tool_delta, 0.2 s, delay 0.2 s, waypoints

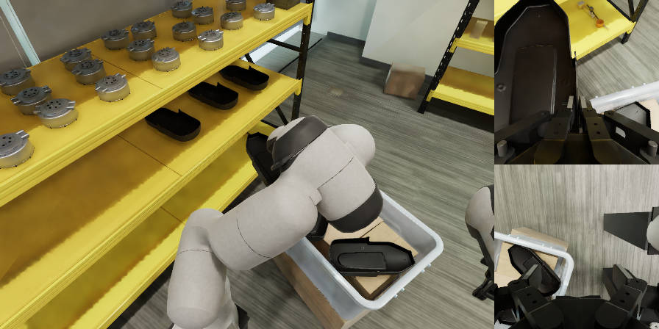R 501 658 298, -3 100 -1, -60 -2 -80, 85. L 169 859 855, -22 82 53, 94 3 34, 6. Camera 959, 0 72 70, 100 1 0

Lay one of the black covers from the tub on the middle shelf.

L517432498498496502494
